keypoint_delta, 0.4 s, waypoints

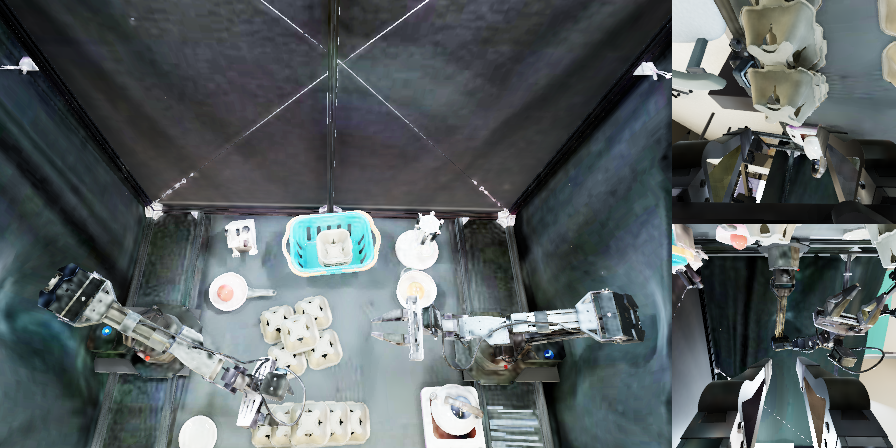R 117 1004 221, -100 2 2, -2 0 -100, 23. L -95 1065 48, 65 69 -32, 23 23 95, 60. Camera 1254, 2 90 44, 100 -2 0

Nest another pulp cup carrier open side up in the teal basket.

R500500500500500495500500504 L500508497497505505495504497
